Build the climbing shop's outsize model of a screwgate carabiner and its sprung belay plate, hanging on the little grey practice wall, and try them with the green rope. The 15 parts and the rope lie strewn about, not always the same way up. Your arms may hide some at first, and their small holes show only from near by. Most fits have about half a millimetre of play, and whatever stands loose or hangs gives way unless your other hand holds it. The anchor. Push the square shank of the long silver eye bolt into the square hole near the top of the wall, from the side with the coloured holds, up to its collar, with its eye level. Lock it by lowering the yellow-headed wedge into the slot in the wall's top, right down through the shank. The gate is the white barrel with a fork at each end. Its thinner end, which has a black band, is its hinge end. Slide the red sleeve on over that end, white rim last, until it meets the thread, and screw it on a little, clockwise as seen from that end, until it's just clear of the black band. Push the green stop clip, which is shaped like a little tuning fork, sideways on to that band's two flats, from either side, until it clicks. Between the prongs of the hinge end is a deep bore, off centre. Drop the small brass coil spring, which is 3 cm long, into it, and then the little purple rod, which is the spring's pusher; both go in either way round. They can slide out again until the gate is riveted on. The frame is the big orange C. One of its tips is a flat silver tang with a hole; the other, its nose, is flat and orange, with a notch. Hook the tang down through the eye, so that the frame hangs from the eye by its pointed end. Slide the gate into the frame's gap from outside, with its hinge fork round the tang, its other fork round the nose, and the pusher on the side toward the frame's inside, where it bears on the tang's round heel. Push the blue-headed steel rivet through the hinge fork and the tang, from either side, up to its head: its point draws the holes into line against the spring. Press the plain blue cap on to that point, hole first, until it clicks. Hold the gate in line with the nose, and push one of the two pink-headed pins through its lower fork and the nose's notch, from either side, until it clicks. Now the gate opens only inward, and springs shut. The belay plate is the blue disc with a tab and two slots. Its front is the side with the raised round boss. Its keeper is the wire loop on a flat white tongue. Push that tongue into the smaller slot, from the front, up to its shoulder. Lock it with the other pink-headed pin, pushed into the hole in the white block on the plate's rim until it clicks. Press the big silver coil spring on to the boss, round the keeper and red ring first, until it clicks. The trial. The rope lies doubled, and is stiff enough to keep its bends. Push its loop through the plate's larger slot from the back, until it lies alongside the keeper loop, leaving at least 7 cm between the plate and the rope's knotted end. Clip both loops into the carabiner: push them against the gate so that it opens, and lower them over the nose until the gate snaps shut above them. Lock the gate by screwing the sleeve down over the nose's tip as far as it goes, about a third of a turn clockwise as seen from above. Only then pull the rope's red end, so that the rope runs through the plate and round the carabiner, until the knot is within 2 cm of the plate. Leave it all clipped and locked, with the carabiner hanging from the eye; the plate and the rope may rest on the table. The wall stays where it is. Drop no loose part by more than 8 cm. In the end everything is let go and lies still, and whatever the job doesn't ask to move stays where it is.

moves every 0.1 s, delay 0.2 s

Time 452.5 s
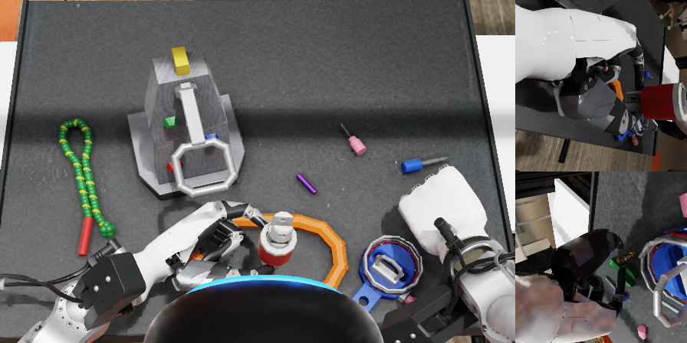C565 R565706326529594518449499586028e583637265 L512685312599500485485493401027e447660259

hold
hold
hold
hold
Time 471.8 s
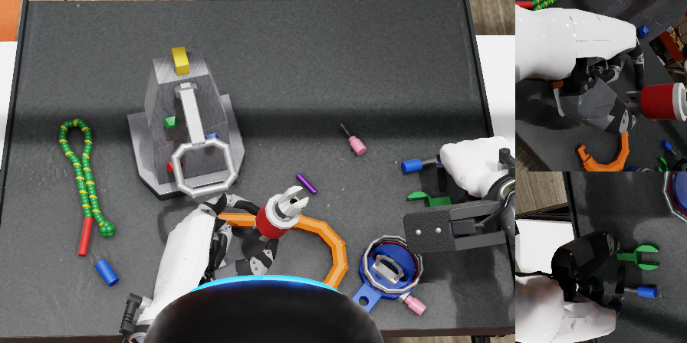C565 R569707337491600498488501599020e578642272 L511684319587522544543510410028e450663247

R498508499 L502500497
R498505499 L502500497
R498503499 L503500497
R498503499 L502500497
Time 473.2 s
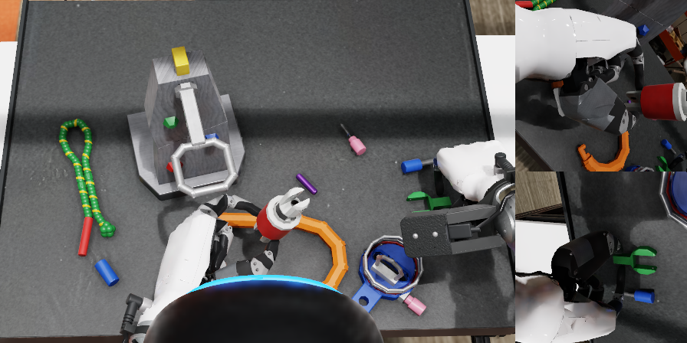C565 R568710337490600497487501599020e577643273 L511684318587522544543510410028e450663247

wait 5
R500502500
R500504500
R501503500500501500489
R500502500500501500489
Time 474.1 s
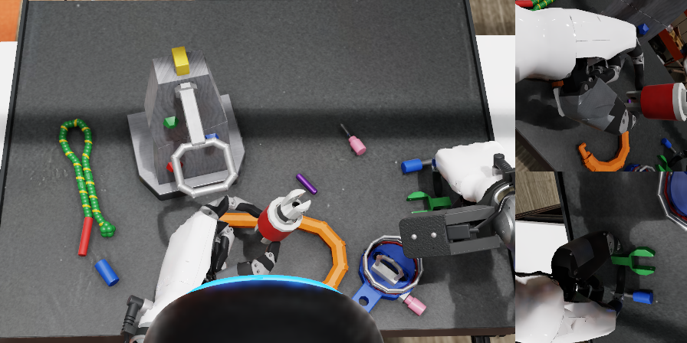C565 R568710337490599497487501599020e576643273 L511684318587522544543510410028e450663246

hold
hold
hold
hold
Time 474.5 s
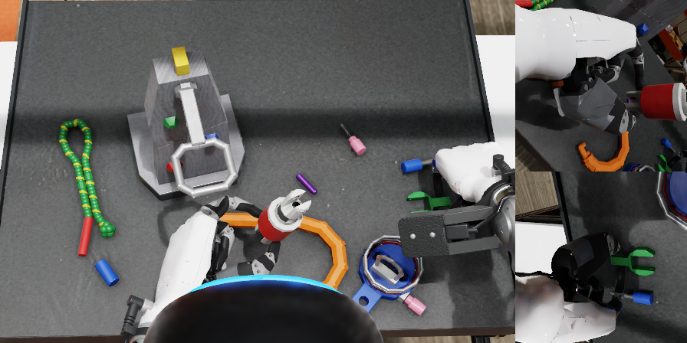C565 R568711337490599498488501599015e576643273 L511684318587522544543510410028e450663246

R500500499500500500489
R500500499500500500489
R500500499500499500495
R501500499500499500495
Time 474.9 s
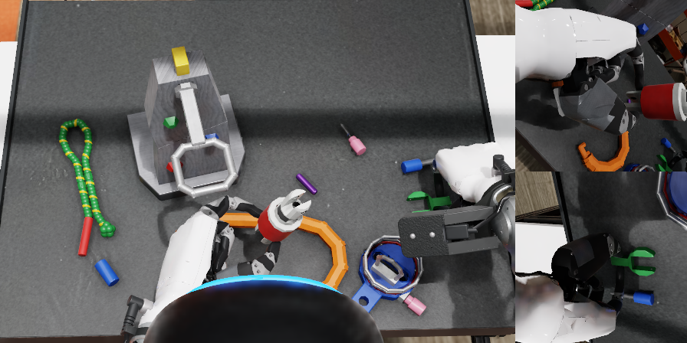C565 R568711337490599498488501599011e576644273 L511684318587522544543510410028e450663246

R501500499500499500495
hold
R502500500
R502500500
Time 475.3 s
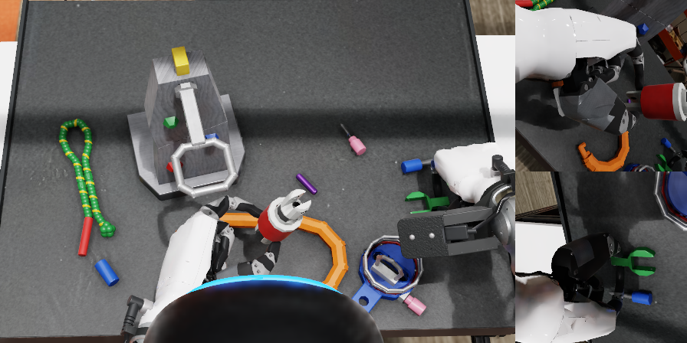C565 R568711337490599498488501599011e576644273 L511684318587522544543510410028e450663246

R502500500
hold
hold
R501487500
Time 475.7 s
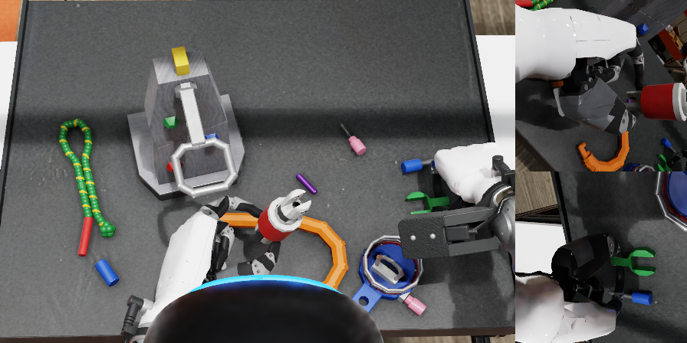C565 R568711337490599498487501599011e577643272 L511684318587522544543510410028e450663246

R501475500
R498464501
R494462503
R495474502
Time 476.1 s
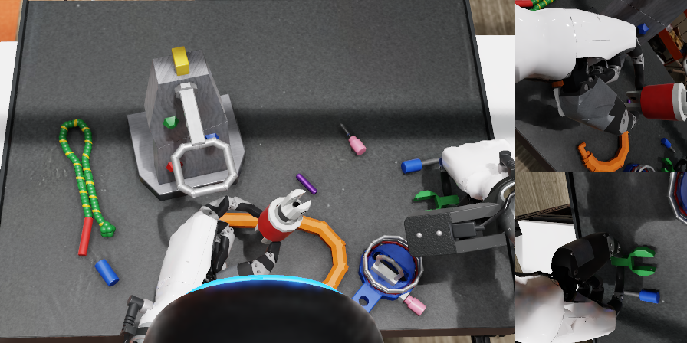C565 R570705336493600497487502599011e579641271 L511684318587522544543510410028e450663246

R495487502
R496495502
R498496502
R498497501
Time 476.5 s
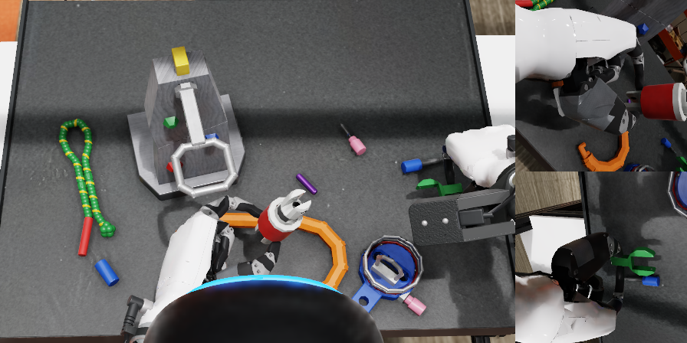C565 R569699337492600497487502599011e581638270 L511684318587522544543510410028e450663246

R498496502
R498496502
R499496502
R499496502
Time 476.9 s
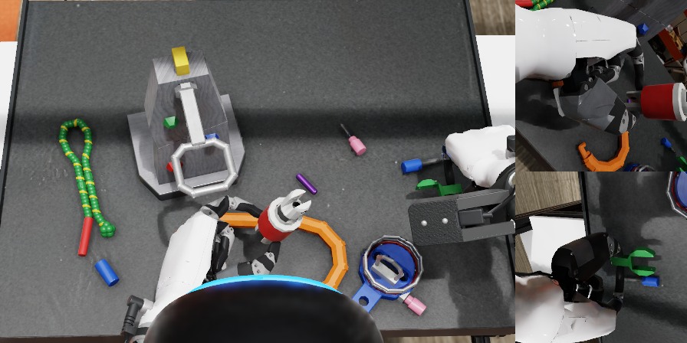C565 R569699336492600497487502599010e581638270 L511684318587522544543510410028e450663246

R499496502
R499496502
R499496502
R499498501
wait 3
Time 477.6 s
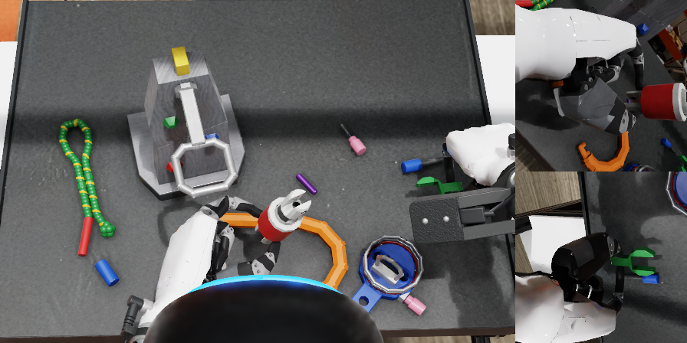C565 R568699337491600497487502599010e581637270 L511684318587522544543510410028e450663246

hold
R487492497501497503495
R475485494501493506495
R471482494502491507495
R468481494502490509495
R466481492502489509495
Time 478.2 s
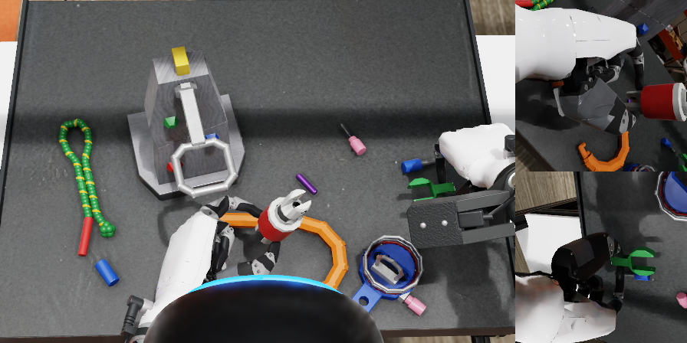C565 R564696335487599498483500599010e582637269 L511684318587522544543510410028e450663246

R469482493501490508495
R467481493501490509495
R466480492502490509495
R469481493502491509495
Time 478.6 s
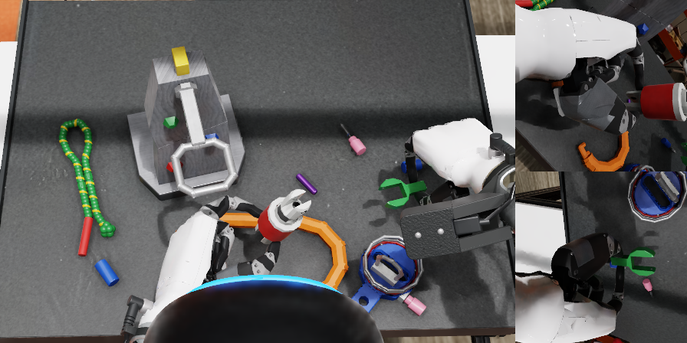C565 R553689332477597497471496596010e583635267 L511684318587522544543510410028e450663246

R468481492502490509495
R468482492501490509495
R469483492501491508495
R480488495501494505495
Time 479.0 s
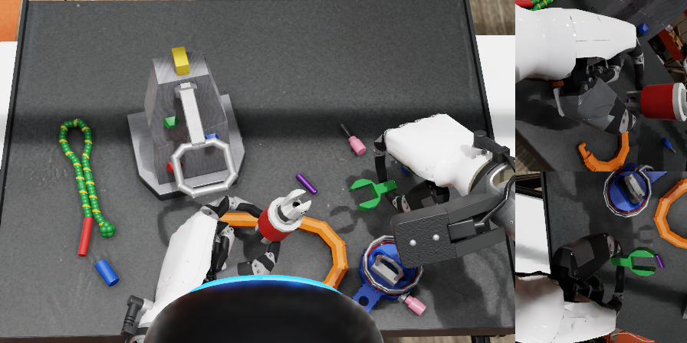C565 R542683330467594496461490592010e584634266 L511684318587522544543510410028e450663246

R482489497502495505495
R483489497501495505495
R482489497501495505495
R484490497501495504495
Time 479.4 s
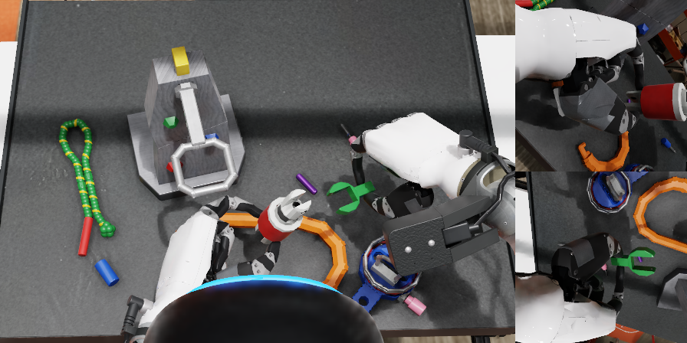C565 R537680328463593495456488589010e584634267 L511684318587522544543510410028e450663246

R486492498501496504495
R487492498501496504495
R488493498501496503495
R488492499501496503495
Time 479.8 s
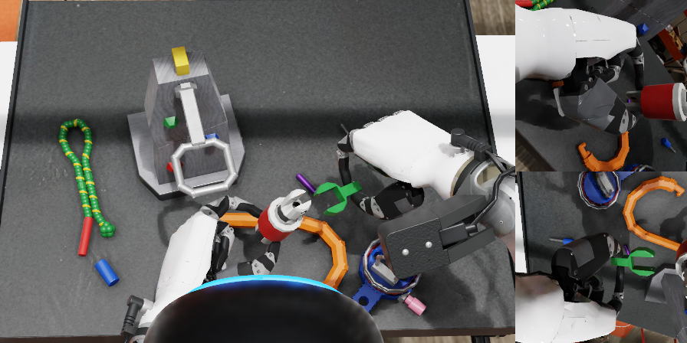C565 R533678327460592494453486587010e584634267 L511684318587522544543510410028e450663246

R488493499501497503495
R491494499501498503495
R494496499
R496497500
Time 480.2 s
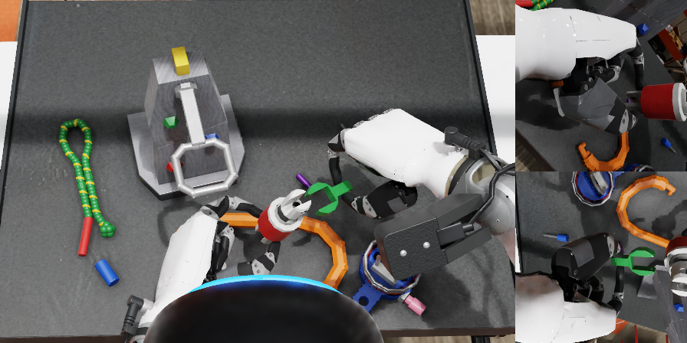C565 R530676326458591493451484586010e583635267 L511684318587522544543510410028e450663246

R496498500
R497499500
R497499500
R497499500
R497499500
R497499500
R498499500
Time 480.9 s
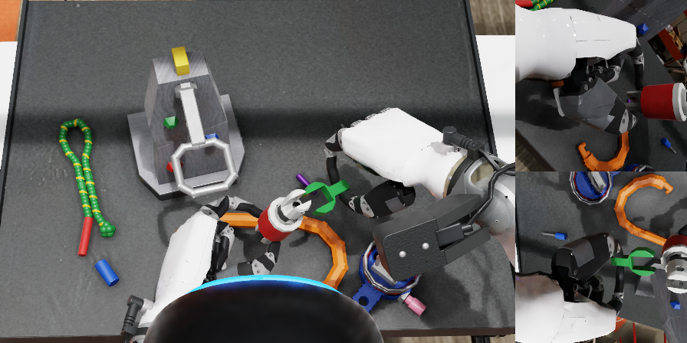C565 R530676326458590493451483585010e583635267 L511684318587522544543510410028e450663246

hold
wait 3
R498498498501501499495
R495497497503502498495
R495497496504503498495
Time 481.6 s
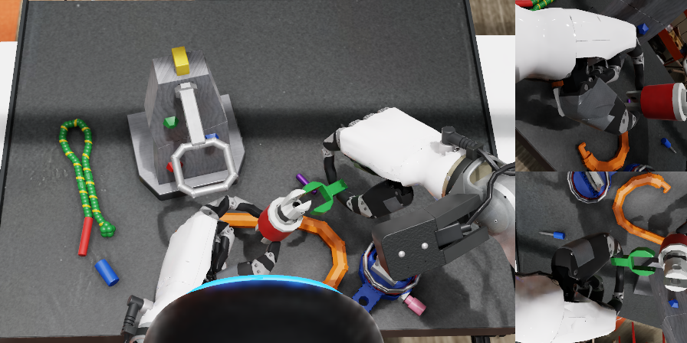C565 R529675326457590493451483585010e583635267 L511684318587522544543510410028e450663246

R497498498503503498495
R499498499502502498495
R500499500
hold
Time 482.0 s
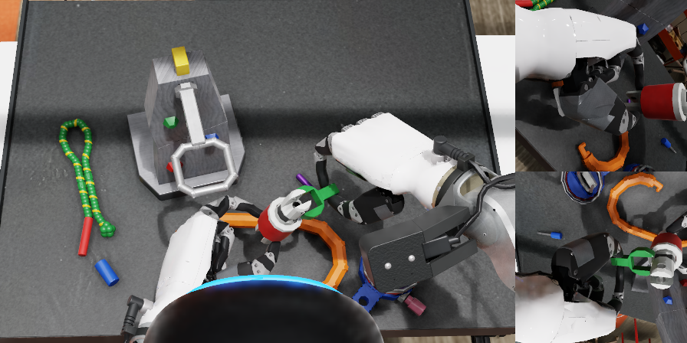C565 R527674324456590496453481586010e584635266 L511684318587522544543510410028e450663246

R502501500
R502501500
hold
hold
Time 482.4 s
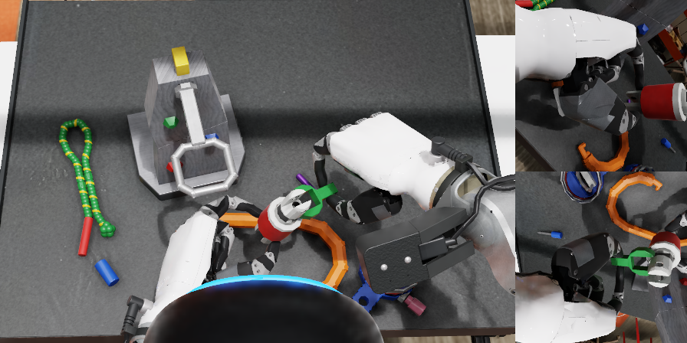C565 R527674324457590497453481586010e584635266 L511684318587522544543510410028e450663246

hold
hold
R501502500
R500502499
hold
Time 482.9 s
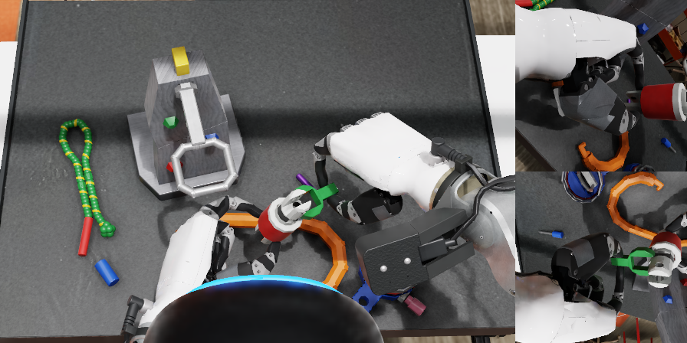C565 R527674324458591497453481586010e584635266 L511684318587522544543510410028e450663246

hold
hold
hold
hold
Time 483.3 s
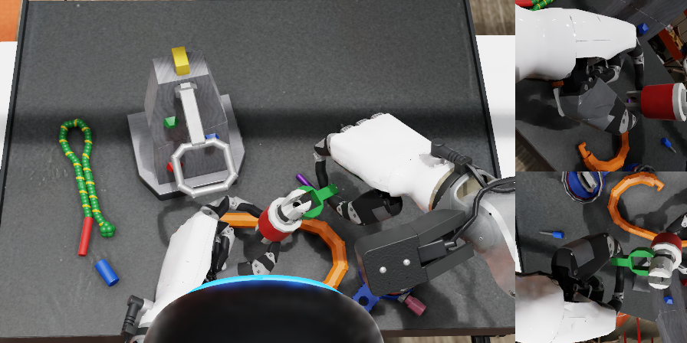C565 R527674324458591498453480586010e584635266 L511684318587522544543510410028e450663246

R499500499
hold
R499499498
R499500498
R498500498
R498500499
R498501499
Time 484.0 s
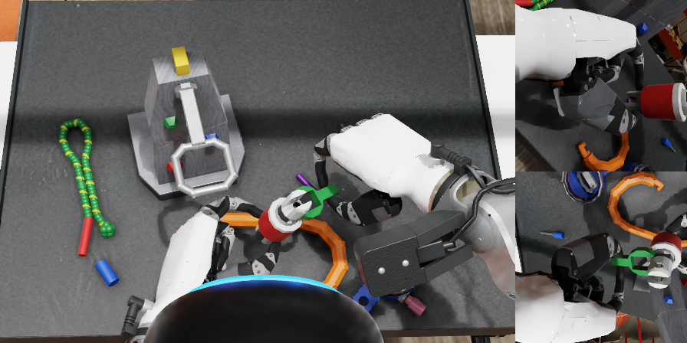C565 R527674324458591498454480586010e584635266 L511684318587522544542510410028e450663246

R498501499
R498501498
R498501498
R498501498
R498502498
R498502498
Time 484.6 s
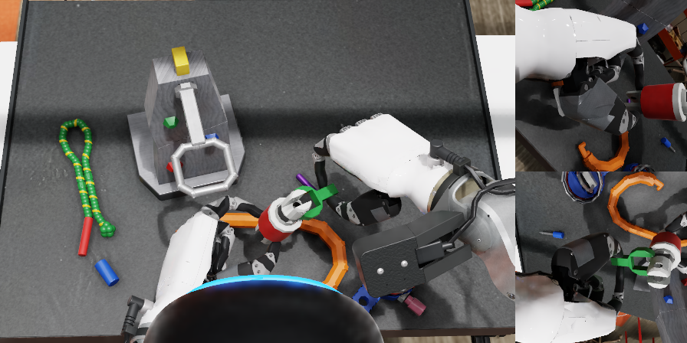C565 R527674324458591498454480586010e584635266 L511684318587522544543510410028e450663246

R498502499
R498502499
R498501498
R498500498
R498500498
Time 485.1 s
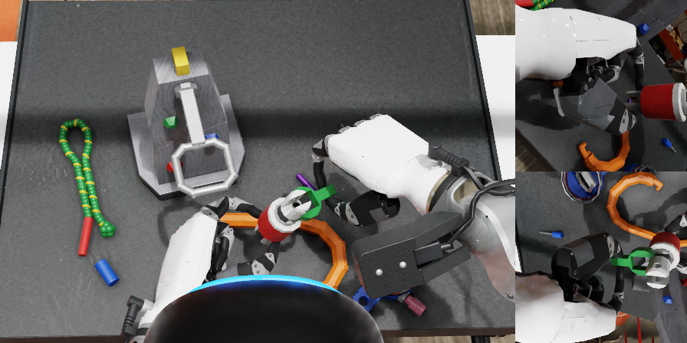C565 R526674324458591498454480586010e584635266 L511684318587522544543510410028e450663246

R498500498
R498500498
R498500498
R498500498
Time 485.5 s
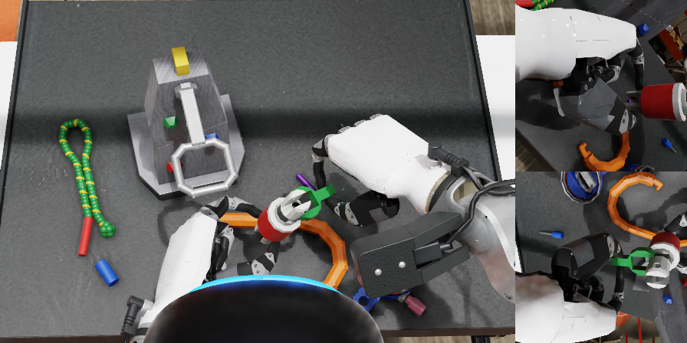C565 R526674324458591498454480587010e584635266 L511684318587522544543510410028e450663246

R498500498
R498500498
R498500498
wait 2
R498500499
R497500498
R496500498
R496500497
R498500498
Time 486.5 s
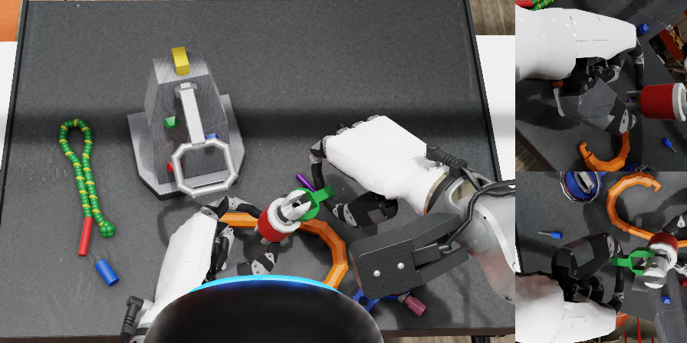C565 R525674323458591498453480586011e584635266 L511684318587522544542510410028e450663246

R498499498
R498500499
R497500498
R497500498
